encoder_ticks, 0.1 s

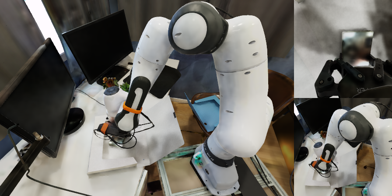R joints 36 31 20 -134 -18 162 96, 232 443 6, -10 5 -99, 42 91 0, 77. Camera -159 353 733, 67 -13 -73, -20 -98 0
2456,2400,2280,523,1848,3891,3144,77

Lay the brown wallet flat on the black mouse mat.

2441,2368,2300,508,1862,3873,3136,36
